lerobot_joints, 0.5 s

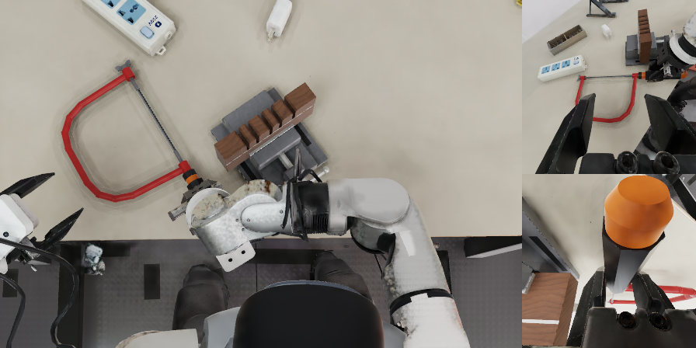R joints -76 0 77 8 -57 -26 72, 227 134 33, 41 28 -87, -57 82 -1, 24. L joints 41 58 68 -20 -43 24 -76, 179 275 192, 67 -55 -50, -72 -66 -22, 49. Camera 59 37 934, 21 1 -98, 6 -100 0
{"right_j1.pos": -76.2, "right_j2.pos": -0.5, "right_j3.pos": 76.9, "right_j4.pos": 7.6, "right_j5.pos": -56.6, "right_j6.pos": -26.0, "right_j7.pos": 71.6, "right_grip.pos": 30, "left_j1.pos": 40.9, "left_j2.pos": 58.4, "left_j3.pos": 67.7, "left_j4.pos": -19.9, "left_j5.pos": -42.6, "left_j6.pos": 23.5, "left_j7.pos": -75.6, "left_grip.pos": 60}

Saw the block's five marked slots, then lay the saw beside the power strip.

{"right_j1.pos": -77.0, "right_j2.pos": -0.6, "right_j3.pos": 76.8, "right_j4.pos": 7.6, "right_j5.pos": -57.7, "right_j6.pos": -26.0, "right_j7.pos": 71.8, "right_grip.pos": 0, "left_j1.pos": 41.1, "left_j2.pos": 58.5, "left_j3.pos": 67.7, "left_j4.pos": -19.9, "left_j5.pos": -42.9, "left_j6.pos": 23.3, "left_j7.pos": -75.3, "left_grip.pos": 61}
